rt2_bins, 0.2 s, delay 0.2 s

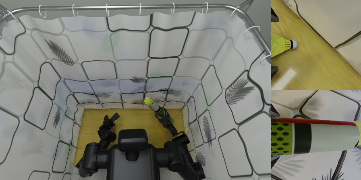R 420 -224 217, 88 48 6, 39 -78 49, 66. L 385 209 90, 56 -3 -83, -62 -67 -40, 80. Camera -120 -19 1436, 52 0 -85, -2 -100 -1

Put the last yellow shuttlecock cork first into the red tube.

0 128 128 128 128 128 128 197 128 128 128 128 128 128 63
